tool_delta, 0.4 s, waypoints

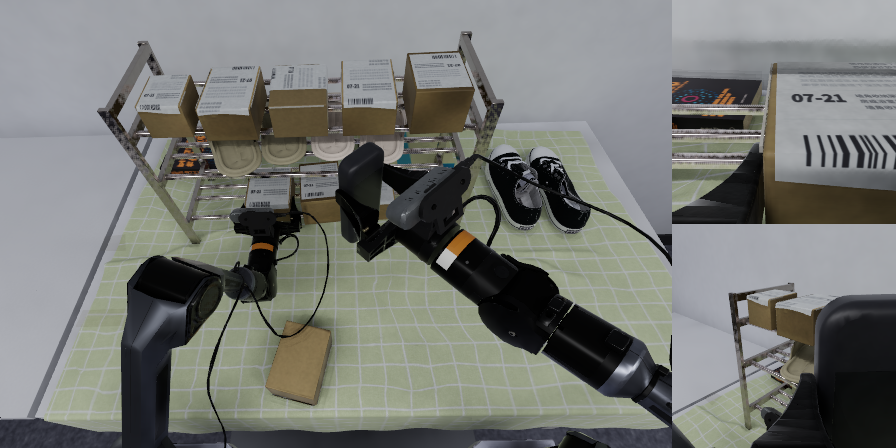R 24 343 305, -68 0 73, 73 1 68, 62. L -175 657 529, -1 6 100, 100 1 1, 99. Camera 749, -3 82 58, 100 3 0

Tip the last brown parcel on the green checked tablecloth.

R500500500500500500459 L506501449499493500501
